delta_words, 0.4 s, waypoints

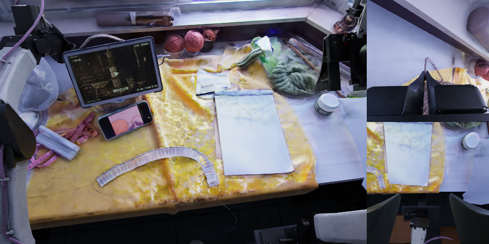R 335 400 319, -7 86 50, 99 2 12, 87. L -350 613 621, 10 64 76, 74 -56 37, 3. Camera 711, 2 87 49, 100 -2 0

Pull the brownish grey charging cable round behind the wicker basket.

R right 0 L right 2 down 7 near 3 tipnear 1 ccw 1 tipright 1 close 3
